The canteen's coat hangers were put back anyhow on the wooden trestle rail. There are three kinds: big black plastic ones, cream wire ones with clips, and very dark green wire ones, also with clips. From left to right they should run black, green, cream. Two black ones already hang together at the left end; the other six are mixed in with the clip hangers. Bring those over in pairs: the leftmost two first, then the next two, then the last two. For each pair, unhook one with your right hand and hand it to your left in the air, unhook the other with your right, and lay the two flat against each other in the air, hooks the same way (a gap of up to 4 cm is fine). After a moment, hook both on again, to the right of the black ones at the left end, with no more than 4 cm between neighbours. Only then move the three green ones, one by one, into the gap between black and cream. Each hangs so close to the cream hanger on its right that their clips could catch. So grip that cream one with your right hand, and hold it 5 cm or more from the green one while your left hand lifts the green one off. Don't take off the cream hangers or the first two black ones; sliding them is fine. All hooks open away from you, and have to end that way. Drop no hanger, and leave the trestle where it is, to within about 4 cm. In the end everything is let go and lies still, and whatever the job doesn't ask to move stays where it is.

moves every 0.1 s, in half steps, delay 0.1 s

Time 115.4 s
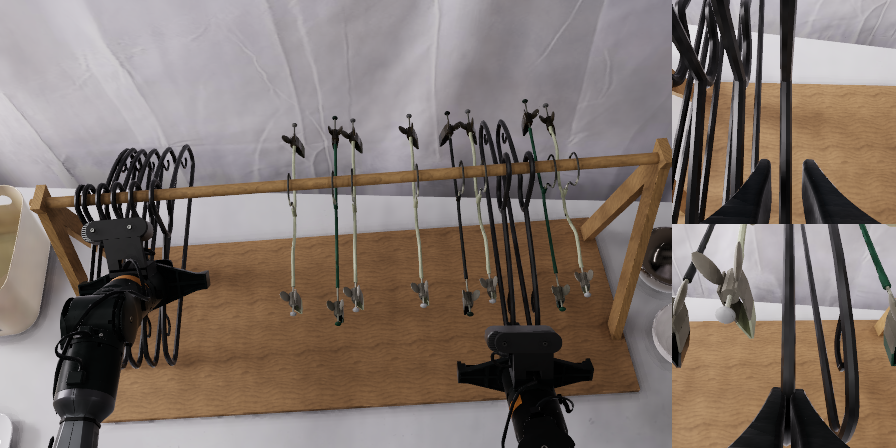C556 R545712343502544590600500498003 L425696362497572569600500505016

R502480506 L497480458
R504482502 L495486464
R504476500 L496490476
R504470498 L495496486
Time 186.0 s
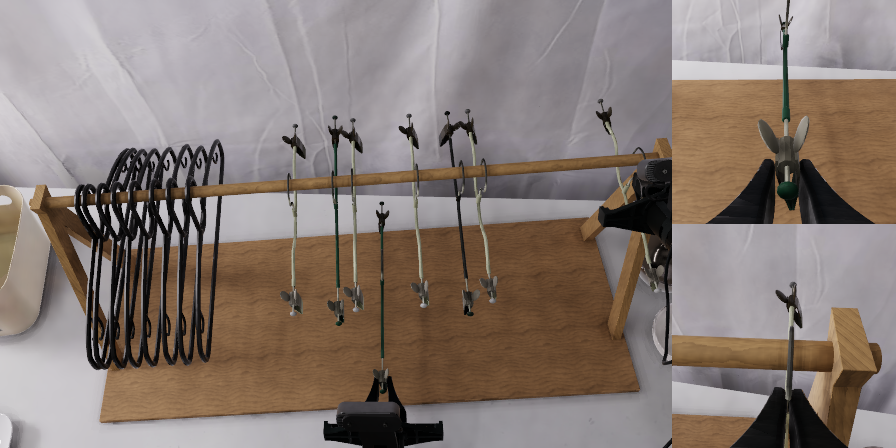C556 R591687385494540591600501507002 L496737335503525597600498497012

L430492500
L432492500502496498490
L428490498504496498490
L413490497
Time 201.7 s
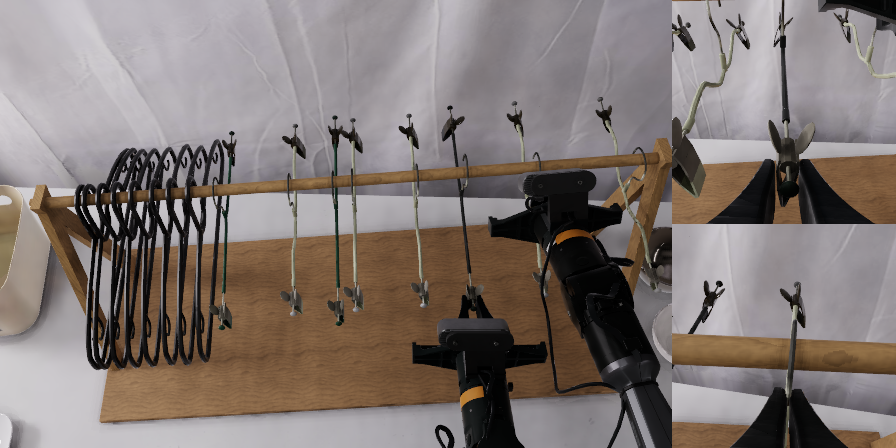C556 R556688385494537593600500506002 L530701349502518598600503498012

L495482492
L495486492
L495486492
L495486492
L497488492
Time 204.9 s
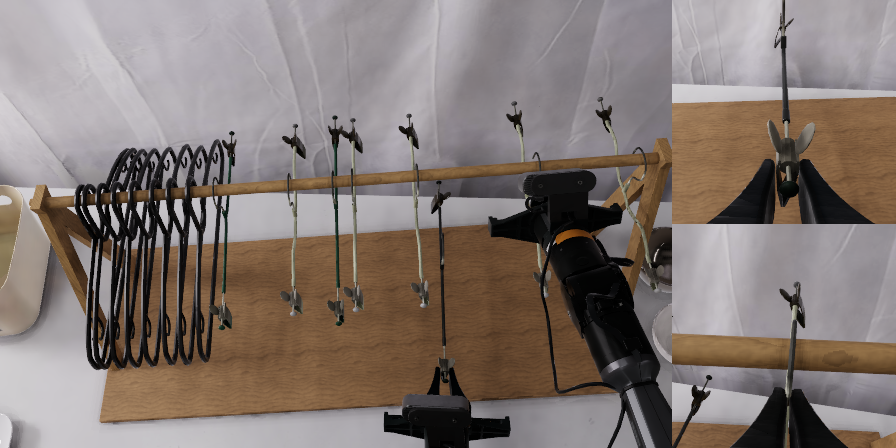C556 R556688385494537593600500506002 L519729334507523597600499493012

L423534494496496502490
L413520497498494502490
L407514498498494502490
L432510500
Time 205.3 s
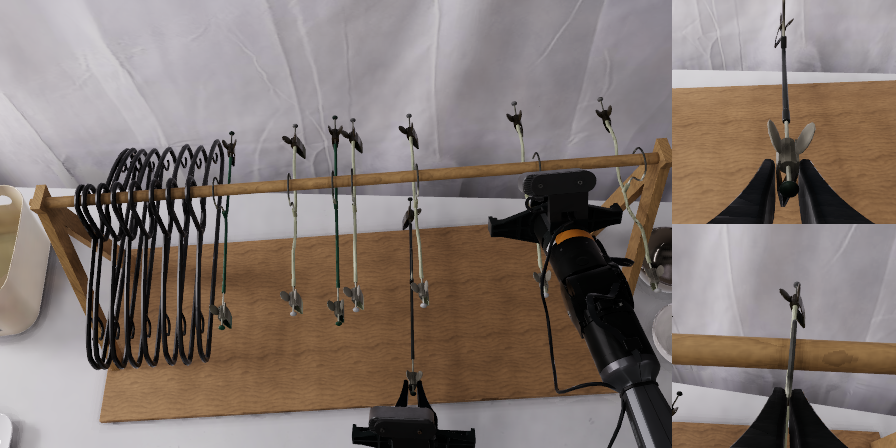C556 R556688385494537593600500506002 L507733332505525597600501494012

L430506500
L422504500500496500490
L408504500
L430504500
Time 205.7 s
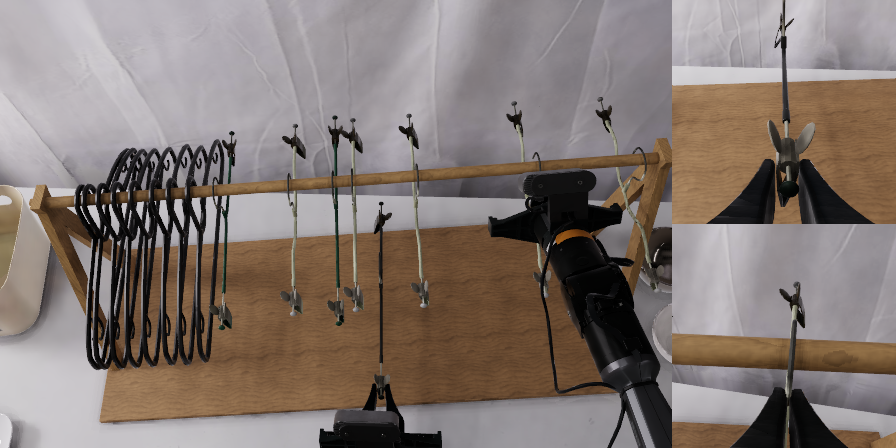C556 R556688385494537593600500506002 L497733331504525597600500495012

L430504500500496500490
L424500500
L408500500500496500490
L430502502
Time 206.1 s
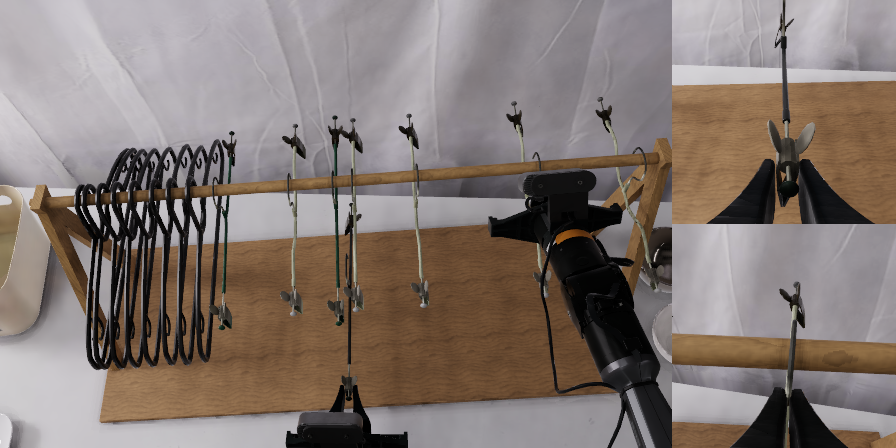C556 R556688385494537593600500506002 L485733331503525597600500497012

L430498502502496498490
L424494502504498496490
L416490503
L414472507508500495490
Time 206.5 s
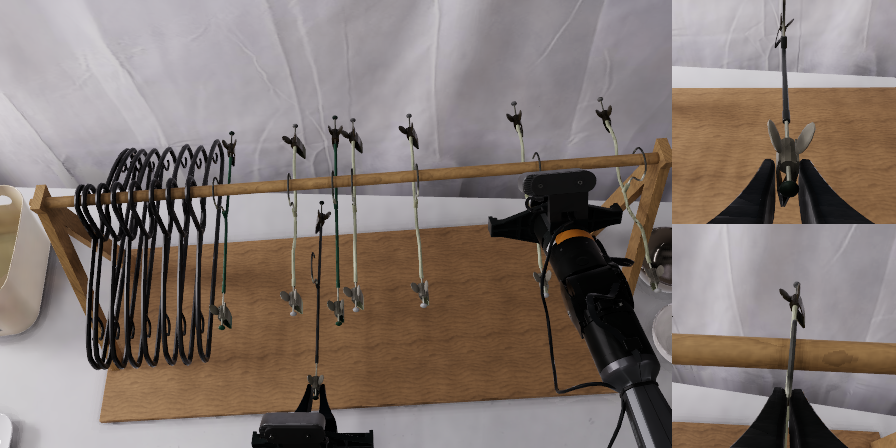C556 R556688385494537593600500506002 L474731331502524597600498498012

L414456509514500497490
L435424511516502499490
L455400514516502503490
L469396511509500509490
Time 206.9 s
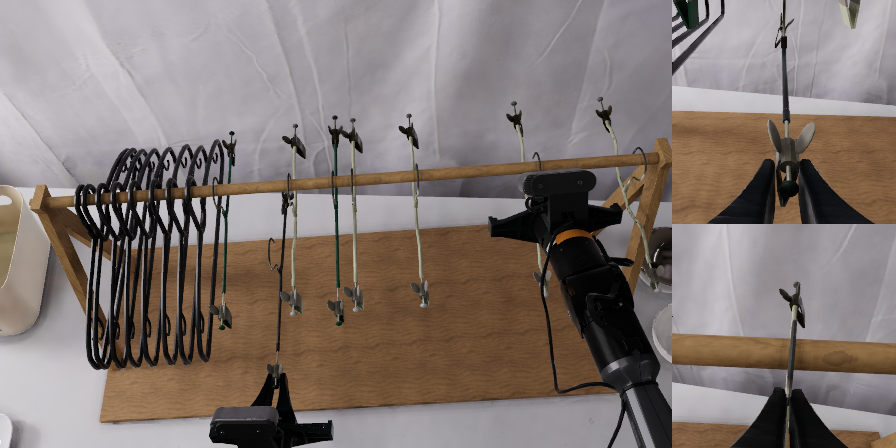C556 R556688385494537593600500506002 L462721333503516599600494498012

L473404508503496512490
L466426505499492510490
L456444502499488508490
L466472503499490506490
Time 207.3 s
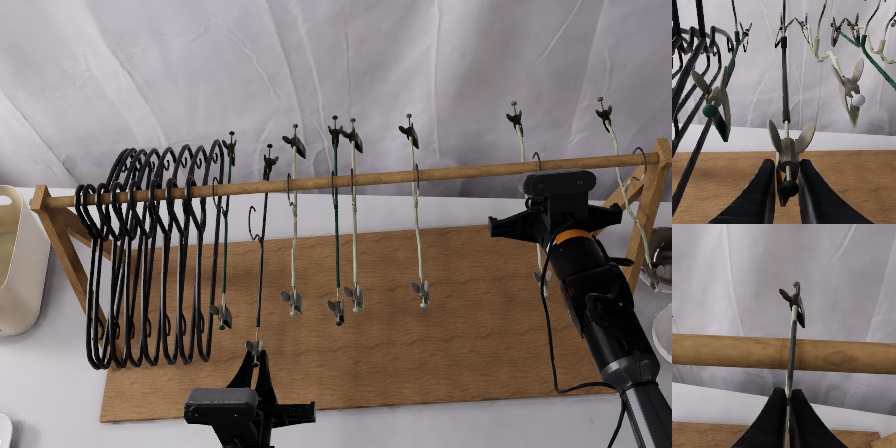C556 R556688385494537593600500506002 L457703334501512599600499499012

L480490502498494504490
L492502503
L496504502
L496506504
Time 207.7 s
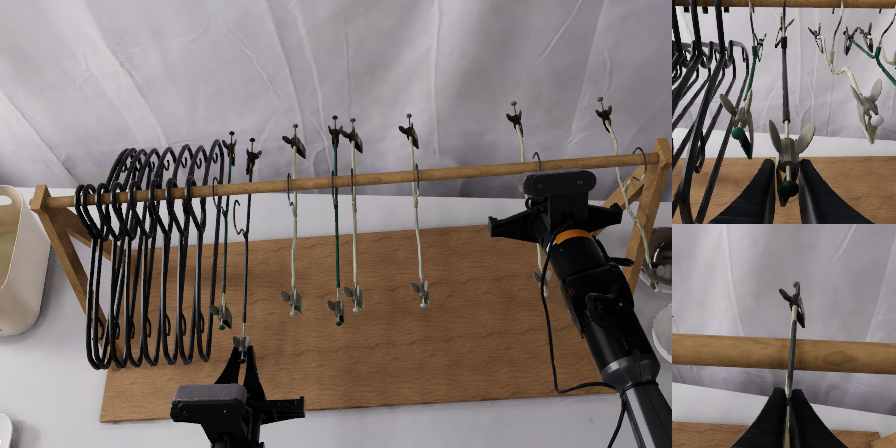C556 R556688385494537593600500506002 L455701334499512599600500501012

L496504504
L496504502
L498504502
L498504502
hold
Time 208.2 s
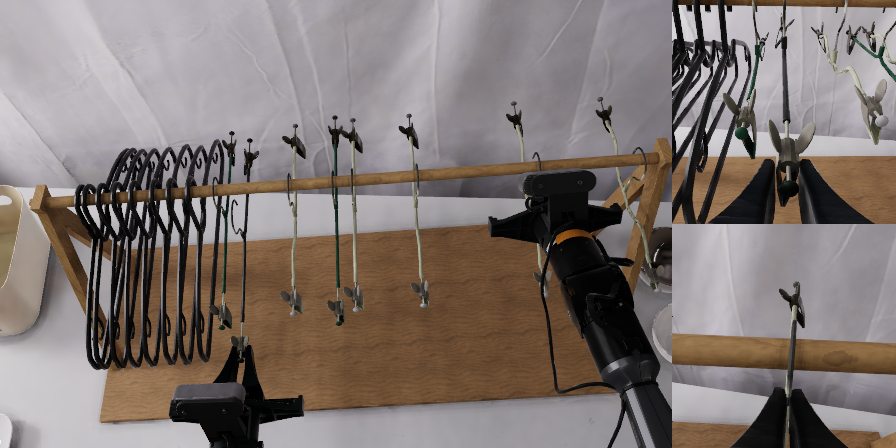C556 R556688385494537593600500506002 L454702334498512599600500502012

hold
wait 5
R500500500500500500520 L500488504
R500500500500500500520 L501478508498498500490
R500492478500500500514 L501468514
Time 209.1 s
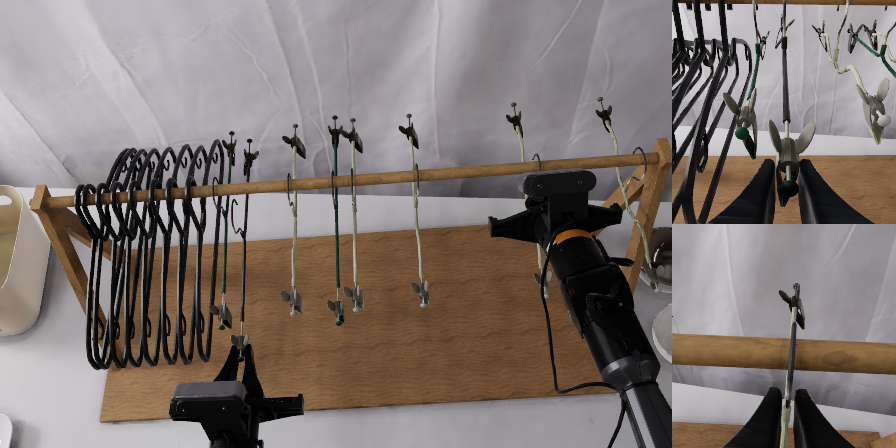C556 R556688385494537593600500506013 L455701335498513599600500502012

R502484458 L498464518498496502490
R495476436 L496474526
R486472429500498500500 L495486533
R483482445 L496498526
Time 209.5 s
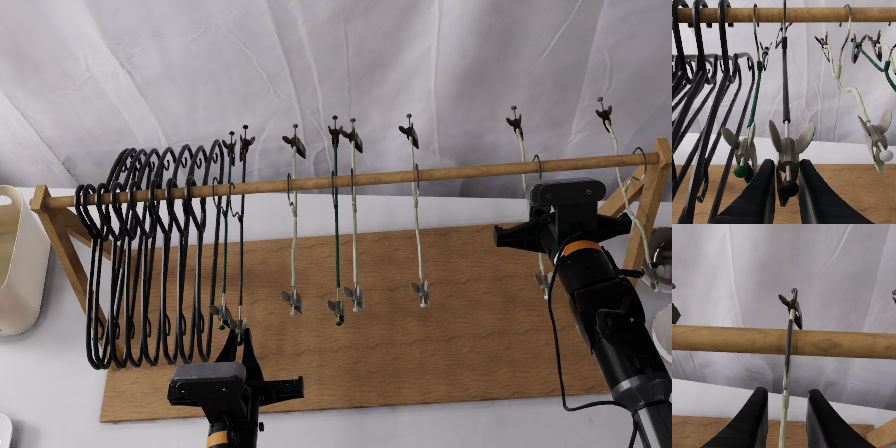C556 R556683376494536593600500507020 L454697339495514599600502504012

R459490465 L502504524
R438496483498498498500 L504506524
R425498488 L502506526
R419496495502498498500 L504510522
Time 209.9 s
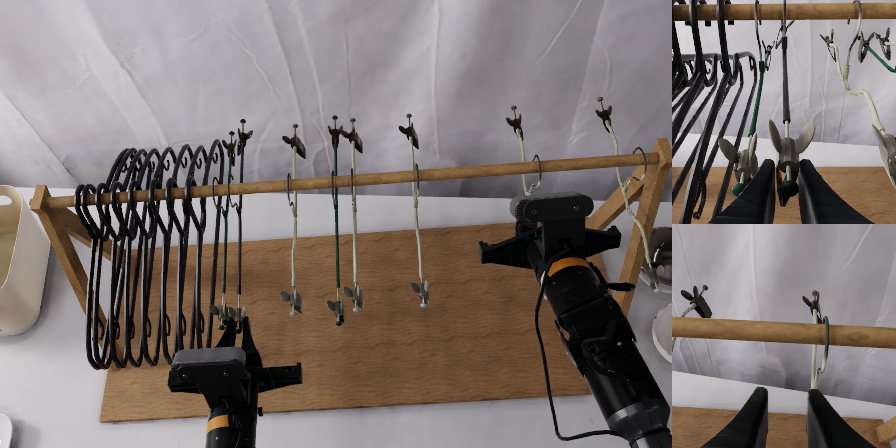C556 R548680371492535593600500509020 L454698343495515599600502504012

R418500503 L503512518
R414508509502500498500 L503514516
R441514509 L501510510
R441516509502504498500 L501512508
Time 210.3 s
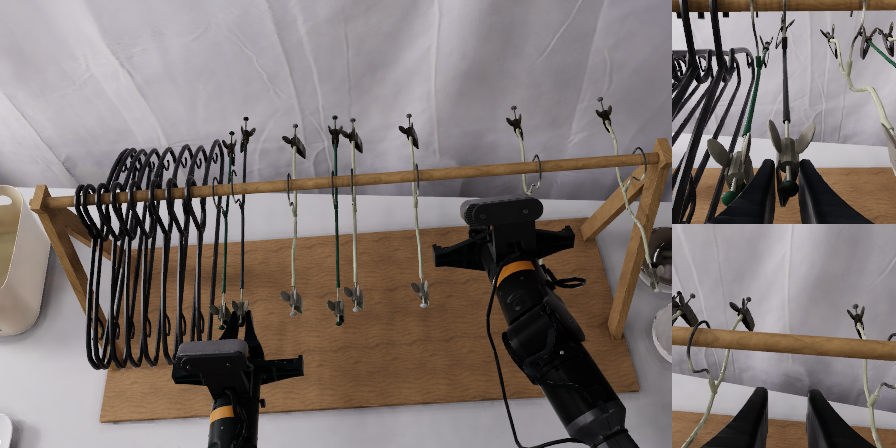C556 R532677370490533594599500511020 L454701346496514599600502504012

R435518509504504498500 L500516506
R425518512506506500500 L501522508
R441516509 L498518504
R440518507504504498500 L494516502
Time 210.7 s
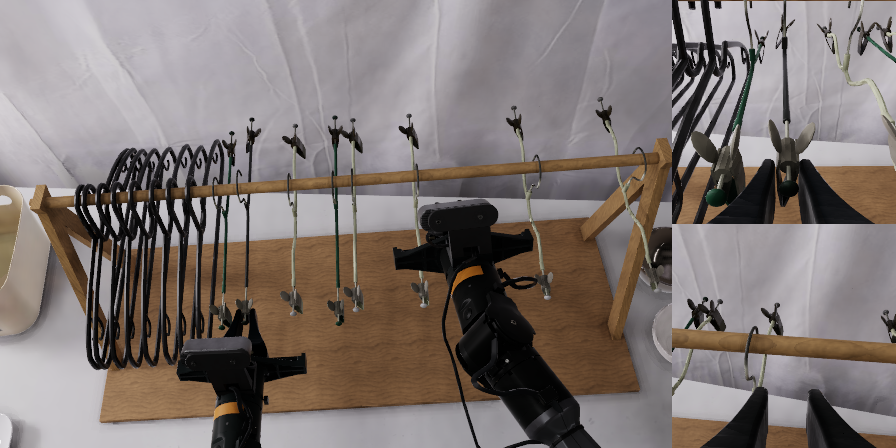C556 R522678371490530595599500510020 L455703348497515599600501503012

R434520507506504498500 L492516503
R424522508508506499500 L492518503
R440522507506506500500 L494514500
R440524505508506499500 L494512499
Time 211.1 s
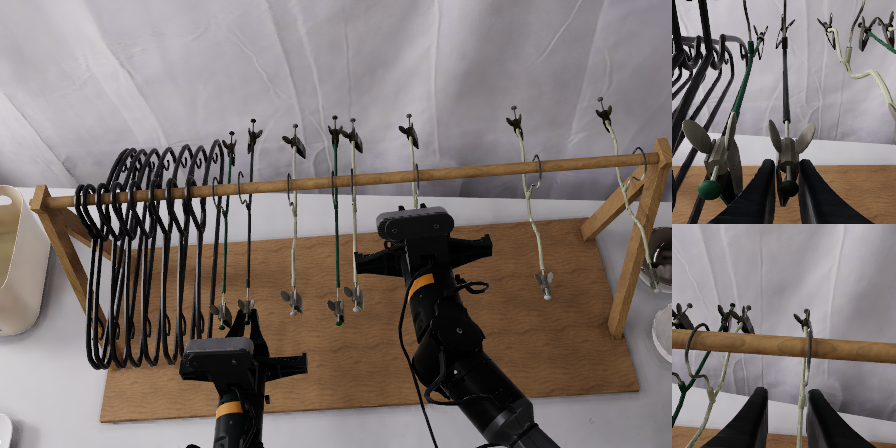C556 R511680371491526596600500510020 L455705349497514599600501503012

R436526503510506499500 L494510497
R436526503512508499500 L494510497
R434528499512506499500 L494508497500498500514
R436526499512506499500 L494510497498498500512
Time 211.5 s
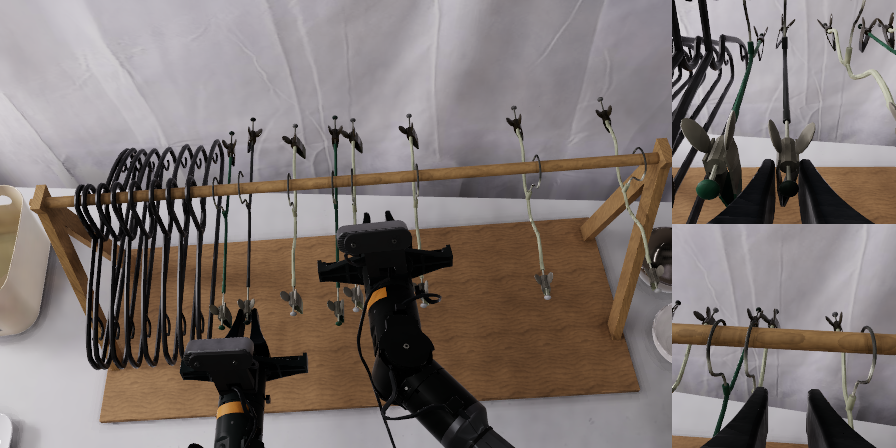C556 R498683371492520598600500508020 L455705349497513599600501503014

R462520501510506499500 L496506480498500500510
R484514503506506500500 L499500464
R498510504 L500494452
R506506505 L502488452
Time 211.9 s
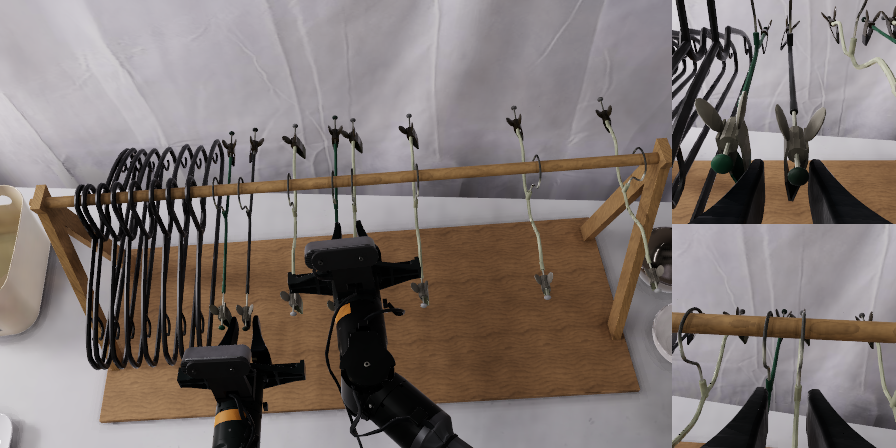C556 R492684370492516598600500508020 L454706346496514599600501503023

R504508506 L502490456
R504510506 L501492464
R502508506 L500494476
R502506504 L500494480
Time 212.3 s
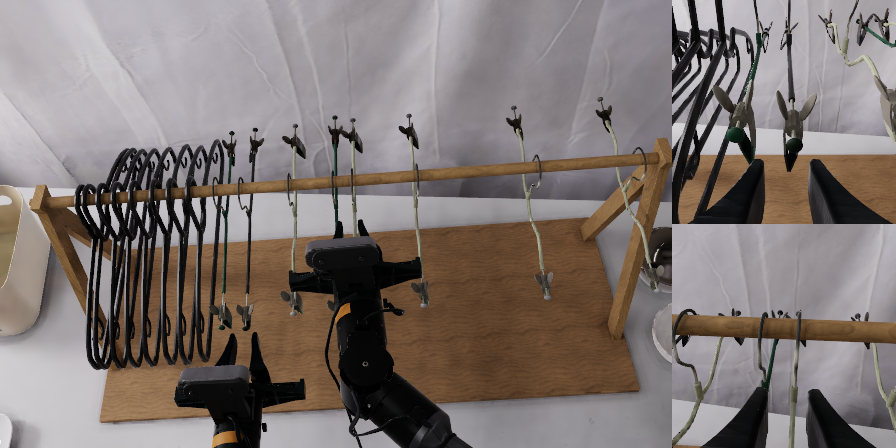C556 R492685370493516599600500507020 L454705340496514599600501504023

L502494480
L502494478
L502496476
L500496476
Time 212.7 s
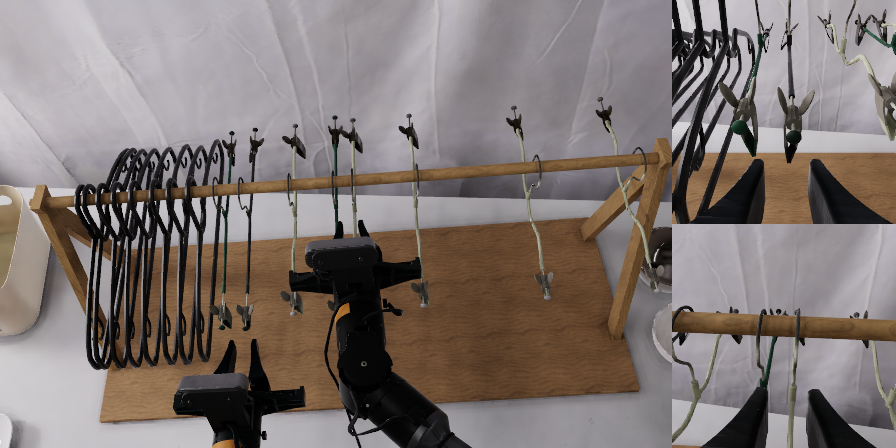C556 R492685370494516599600500506020 L454705337496514599600501504023

L500496480
L501496488
L501498492
L501498494
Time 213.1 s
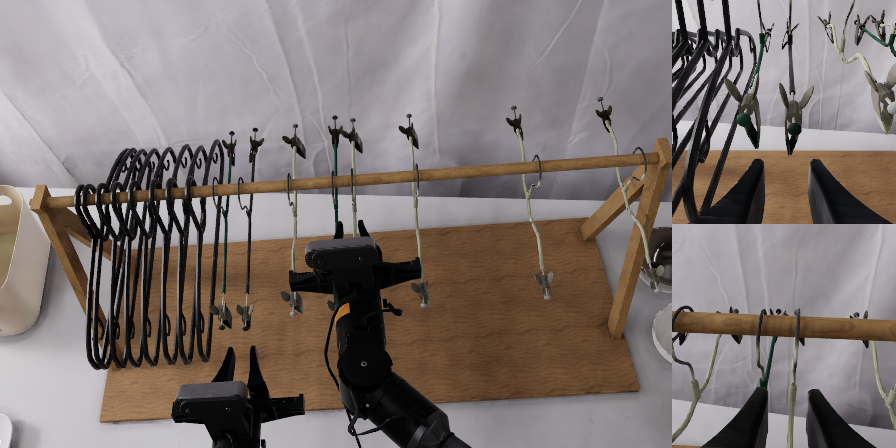C556 R492685370494516599600500506020 L454704335496514599600501504023

L501498494
L502498496
L502498496
hold
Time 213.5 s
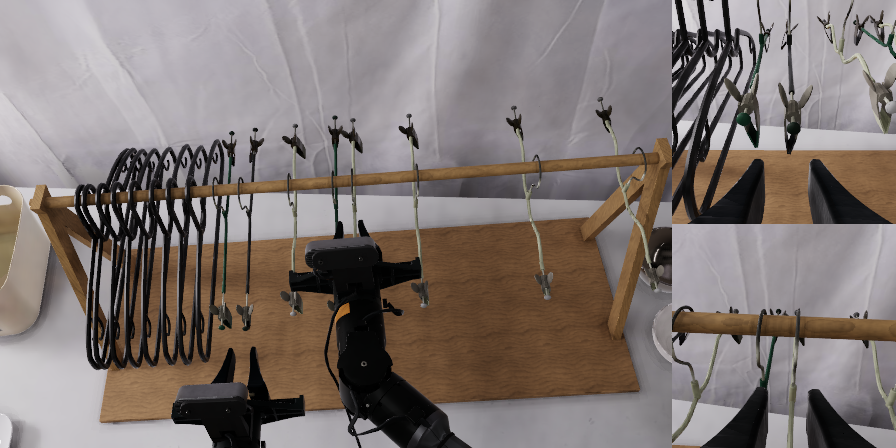C556 R492685370494516599600500506020 L454704334496514599600501504023

hold
hold
hold
R506500520 L522500502500502500505
R509502541 L547500504500504500505
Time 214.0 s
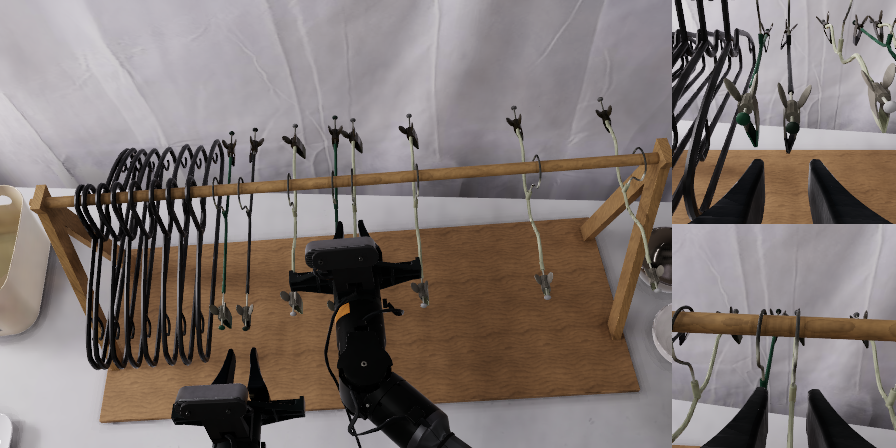C556 R492685371494516599600500506020 L454704334497514599600501503024

R508504551 L571498506502506500500
R502508550 L585498509502506498500
R493510541498494498500 L581498507502506498500
R489508531498494498500 L583498505502506498500
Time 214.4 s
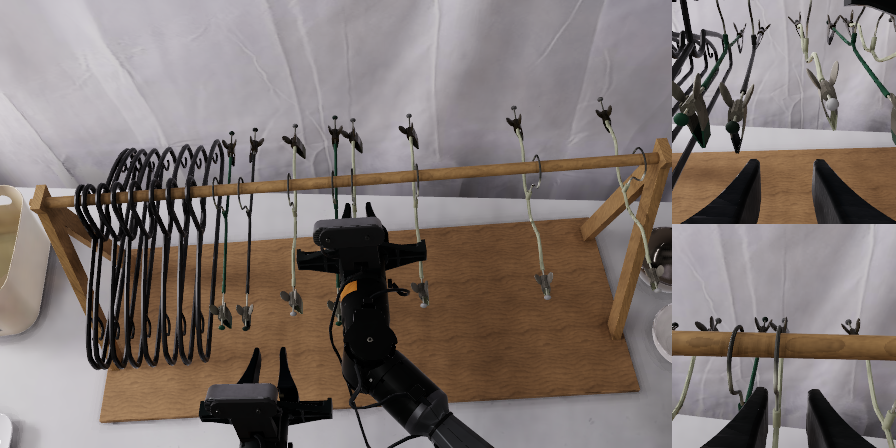C556 R495686379497515599600500503020 L465704334500513599600502500028

R488506525498494500500 L587500503
R490502519 L583500503502504498500
R491500511500496500496 L574500502502504498500
R492500505 L570500500
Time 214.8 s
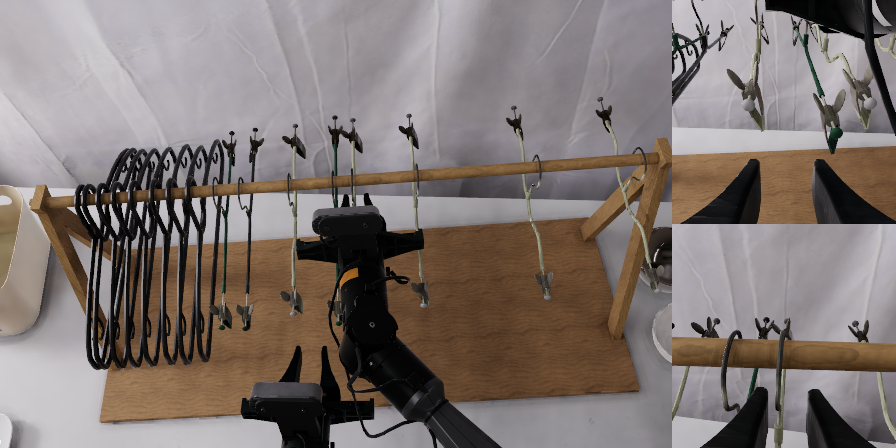C556 R494687383496516599600500504020 L480705334504513599600501496028

R492500503500496500480 L548500500
R494498500500496500482 L526500502
R494498500500496500495 L510500503
R494498500 L506500503
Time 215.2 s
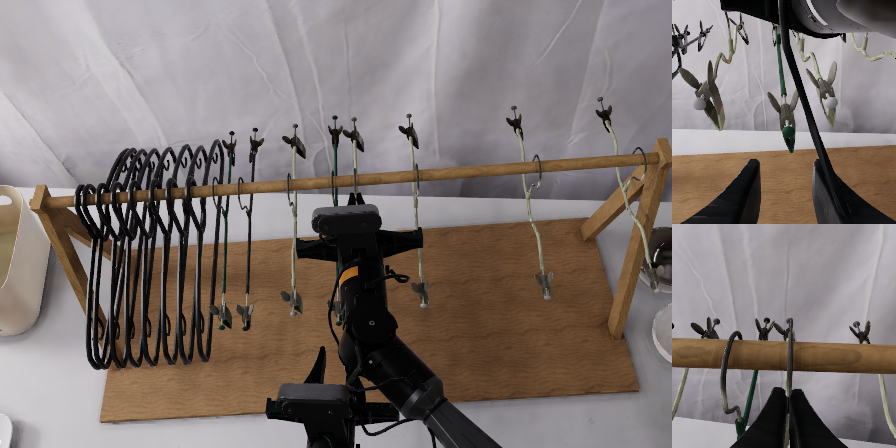C556 R494687383496516599600500504002 L485705334504512599600501495028

R494498500 L506500503
R494498500 L506500503
R506498500 L506500503
R520498500 L504498502
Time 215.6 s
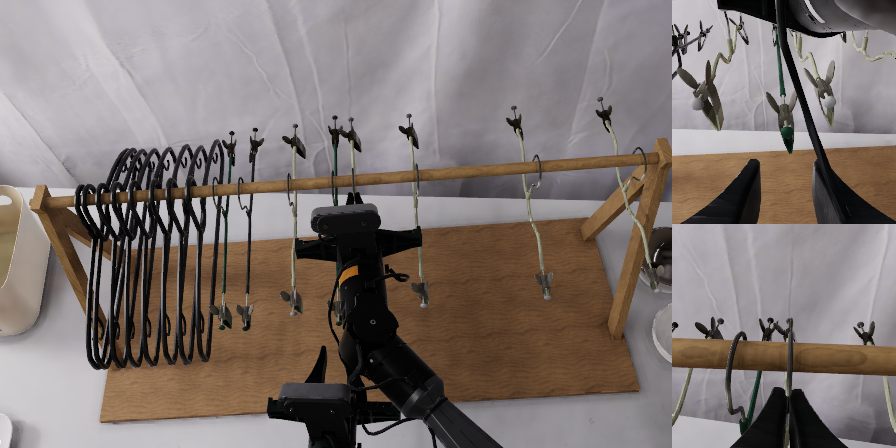C556 R494687383494516599600500506002 L485705334504512599600501496028

R536500501
R550498502
R560498503
R562496503
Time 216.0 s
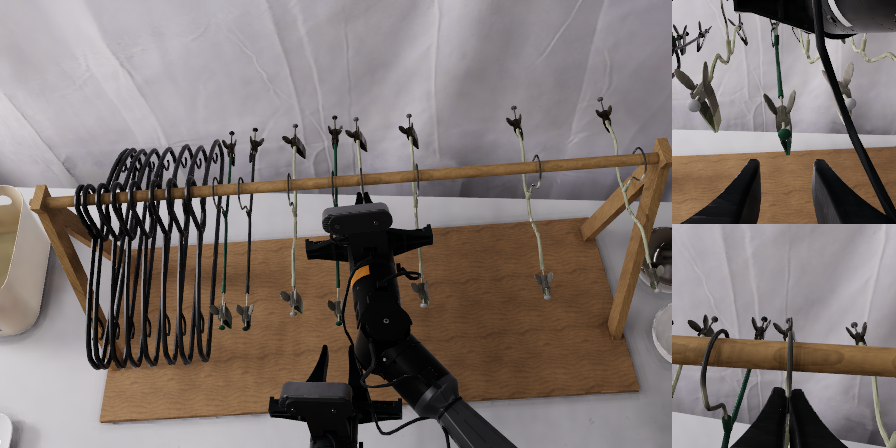C556 R499687383493517598600499508002 L486705334504512599600501496028

R546498502
R542498501
R540498499
R540498501
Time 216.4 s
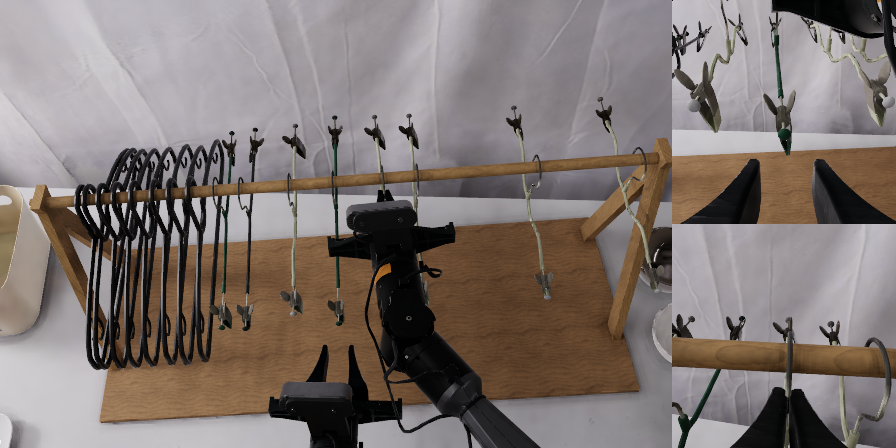C556 R505687384493517598600499507002 L486705334504512599600501496028

R534498501
R530498501
R528498500
R528498500
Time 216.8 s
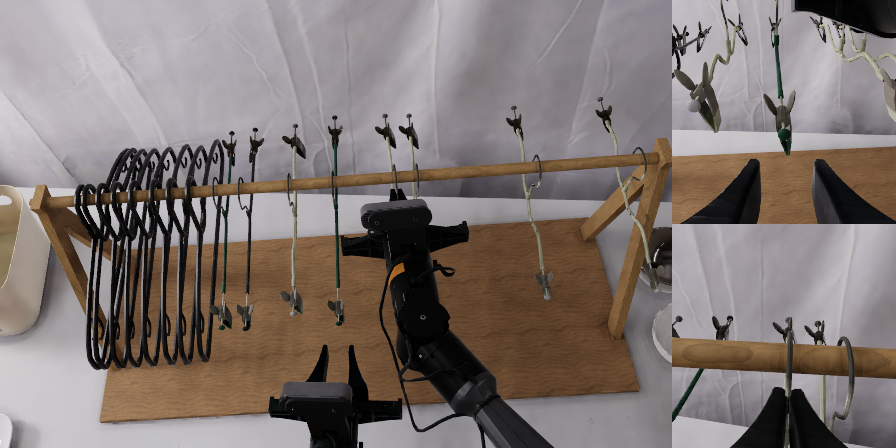C556 R509687384493516598600499508002 L486705334504512599600501496028

R530498500
R530498500
R524500500
R518498499
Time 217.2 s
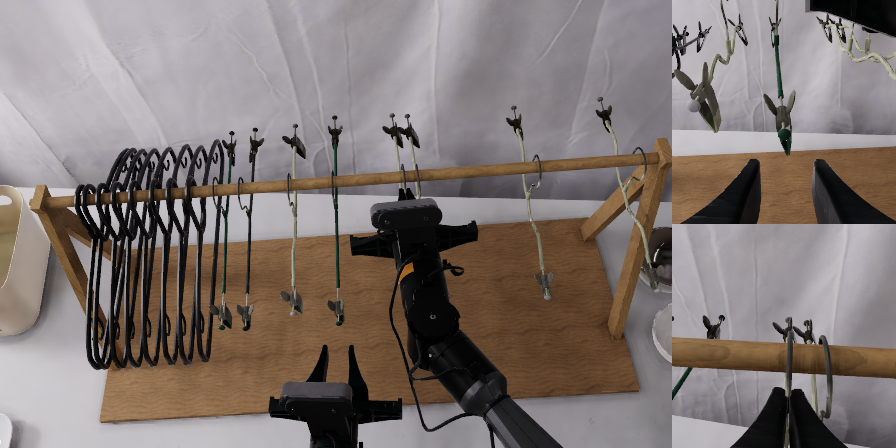C556 R512687384493516598600499508002 L486705334504512599600501496028

R512498499
R512498499
R512498499
R510498499
R508498499
